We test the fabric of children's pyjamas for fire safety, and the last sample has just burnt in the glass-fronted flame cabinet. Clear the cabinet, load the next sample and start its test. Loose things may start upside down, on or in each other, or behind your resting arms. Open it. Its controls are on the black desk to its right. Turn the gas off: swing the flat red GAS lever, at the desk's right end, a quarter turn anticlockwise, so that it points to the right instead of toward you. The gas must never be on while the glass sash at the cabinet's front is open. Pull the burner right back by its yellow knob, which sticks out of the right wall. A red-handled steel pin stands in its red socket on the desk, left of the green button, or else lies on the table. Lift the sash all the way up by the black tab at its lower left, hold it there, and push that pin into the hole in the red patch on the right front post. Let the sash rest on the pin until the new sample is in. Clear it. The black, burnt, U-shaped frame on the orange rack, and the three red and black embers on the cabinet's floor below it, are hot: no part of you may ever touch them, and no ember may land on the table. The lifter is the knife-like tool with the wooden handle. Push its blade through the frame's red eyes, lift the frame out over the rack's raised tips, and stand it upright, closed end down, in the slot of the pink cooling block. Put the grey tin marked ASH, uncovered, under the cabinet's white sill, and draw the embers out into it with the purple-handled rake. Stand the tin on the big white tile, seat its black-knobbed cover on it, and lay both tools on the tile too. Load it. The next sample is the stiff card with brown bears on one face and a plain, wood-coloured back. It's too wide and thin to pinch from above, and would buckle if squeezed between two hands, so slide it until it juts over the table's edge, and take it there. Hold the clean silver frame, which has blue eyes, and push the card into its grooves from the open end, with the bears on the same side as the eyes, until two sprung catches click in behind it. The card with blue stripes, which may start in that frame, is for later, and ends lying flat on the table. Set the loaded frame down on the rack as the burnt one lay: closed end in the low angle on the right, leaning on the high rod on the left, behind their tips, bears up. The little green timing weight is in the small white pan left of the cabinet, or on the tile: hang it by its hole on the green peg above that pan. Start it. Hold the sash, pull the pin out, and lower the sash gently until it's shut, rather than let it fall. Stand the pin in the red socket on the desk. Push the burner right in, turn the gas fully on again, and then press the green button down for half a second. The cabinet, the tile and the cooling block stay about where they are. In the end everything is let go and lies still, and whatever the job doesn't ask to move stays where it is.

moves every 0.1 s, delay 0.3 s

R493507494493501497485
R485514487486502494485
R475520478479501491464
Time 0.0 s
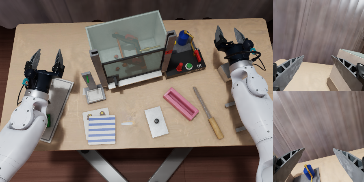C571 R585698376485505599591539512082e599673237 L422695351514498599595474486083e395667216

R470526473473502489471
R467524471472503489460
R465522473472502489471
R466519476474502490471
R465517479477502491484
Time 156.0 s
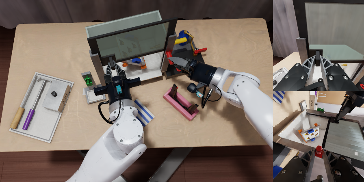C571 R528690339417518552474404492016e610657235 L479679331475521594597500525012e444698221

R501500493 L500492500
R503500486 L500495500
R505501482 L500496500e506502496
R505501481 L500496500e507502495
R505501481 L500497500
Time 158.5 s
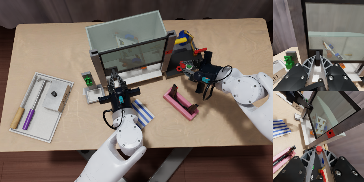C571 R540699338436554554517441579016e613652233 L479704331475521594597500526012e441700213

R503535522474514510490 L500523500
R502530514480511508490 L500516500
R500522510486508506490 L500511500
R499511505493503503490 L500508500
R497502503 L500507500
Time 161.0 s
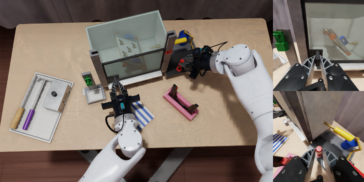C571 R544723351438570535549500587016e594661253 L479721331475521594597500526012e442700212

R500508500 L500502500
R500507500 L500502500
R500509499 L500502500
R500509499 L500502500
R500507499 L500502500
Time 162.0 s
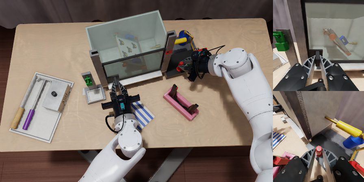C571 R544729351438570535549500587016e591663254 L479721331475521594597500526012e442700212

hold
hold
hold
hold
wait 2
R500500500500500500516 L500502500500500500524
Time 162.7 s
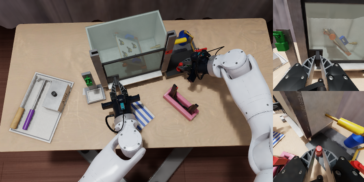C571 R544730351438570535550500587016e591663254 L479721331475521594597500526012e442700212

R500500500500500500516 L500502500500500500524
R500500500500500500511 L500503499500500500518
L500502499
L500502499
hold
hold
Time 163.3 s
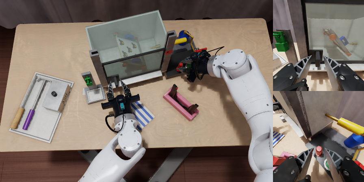C571 R544730351438570535550500587031e591663253 L479721331475520595597500526035e442700211

R505486498 L503498488
R510471495500501500500 L506496476
R521468515502512502488 L503492468498502500500
R528473535505522504488 L498490466497503500500
R529481544505527505481 L484484471495506499500
R527485548505529505486 L474481475492509499500
R509497539504520504488 L465475480493509500500
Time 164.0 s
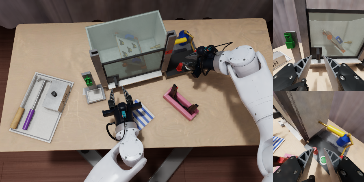C571 R549720355442569544560499580023e595662252 L481718321476522595597500524035e438700205

R492507527502509503495 L465475480493510499500
R483508515500503502500 L471480484495508500500
R481502508 L477484488497505501500
R480500501 L488493494498503500500
R480500498 L495496499
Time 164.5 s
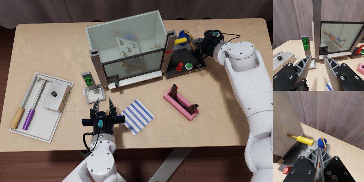C571 R556718374457562565584500555000e589665254 L469709309493536593600499508035e418692194

R479500496
R477500495
R479500495
R481500496
R485500497
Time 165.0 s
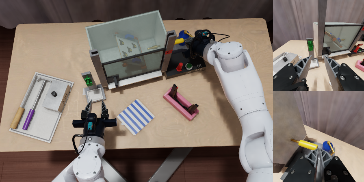C571 R548718374458562566584499554000e586667255 L465706307497538593600500504035e411687191

R486500497e501499500
R491500498e502498500
R497500500
hold
R499499501
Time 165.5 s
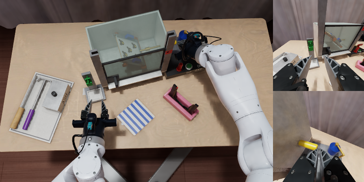C571 R541719372458562566584501554000e586668254 L465706307497538593600500504035e411687191

R499499500
hold
R497499500
R494500499
R495500499
R495500499
R510499502499502501500
R525498505498504500500
R538500507494515499500
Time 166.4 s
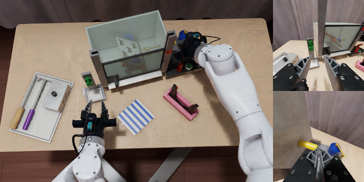C571 R541718372458562566584500554000e586668254 L465706307497538593600500504035e411687191

R543502508491525498500
R538504506489529498500
R533507505488530498500
R523509504491523499500
R513509504493516501500
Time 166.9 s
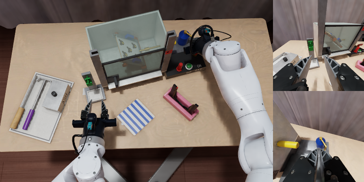C571 R557719375479570568596501529000e585668255 L465706307497538593600500504035e411687191

R508516502495510501500
R503521501498506500500
R503522498e497498503
R502520496e501498501
R510510494
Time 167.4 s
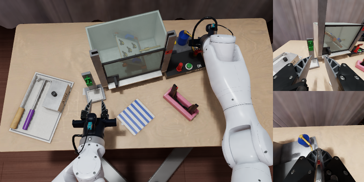C571 R568726377502579561600500496000e575668260 L465706307497538593600500504035e411687191

R511503491
R510501489
R511502489
R510502488
R510503486
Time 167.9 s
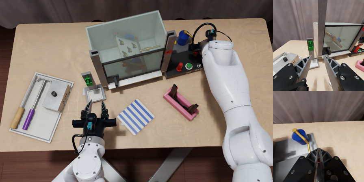C571 R570731375503579561600500495000e576669258 L465706307497538593600500504035e411687191

R509505485
R507505485e515502488
R503505484e514502488
R501505485
R496506486
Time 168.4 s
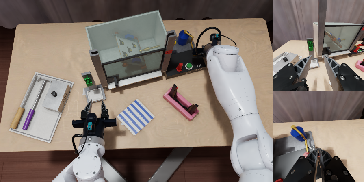C571 R573730370503579561600501495000e582672253 L465706307497538593600500504035e411687191

R494506486
R492506487
R492507489e507499495
R493507491e507497497
R495506492
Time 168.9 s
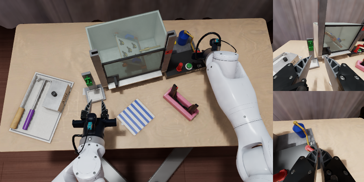C571 R572730365504579562600499494000e586674249 L465706307497538593600500504035e411687191

R495506492
R494507492
R496507494
R497507495
R497507495
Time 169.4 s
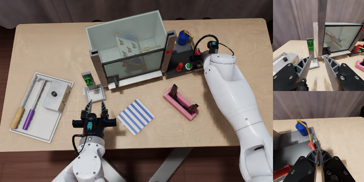C571 R570730363504579562600499494000e588674248 L465706307497538593600500504035e411687191

R498506495
R498506496
R498507496
R498507496
R498506496
R496506495
R494506495
R493506495
R491506495
R490506494e503497500
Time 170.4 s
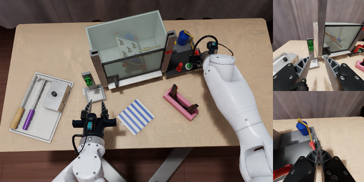C571 R569730363505579562600499494000e588674247 L465706307497538593600500504035e411687191

R490506494e504496500
R493505495
R492506496498498501500
R492506496498498502500
R492506496498498502500
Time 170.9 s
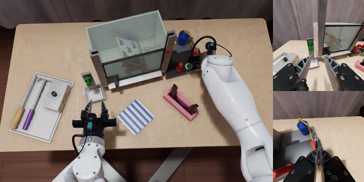C571 R568730362506578562600499493000e589673248 L465706307497538593600500504035e411687191

R492506496
R492506496
R492506496
R492506496
R496496497
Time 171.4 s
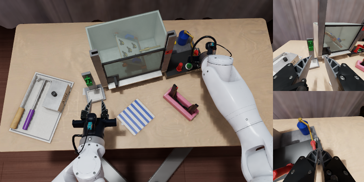C571 R568730362505579561600499493000e589673248 L465706307497538593600500504035e411687191

R500487498
R495484496498498501500
R492485493498498500500
R479493488496496500500e506494501
R471500483495496500500e504494502
R478506487496496499500
R486510493498497500500
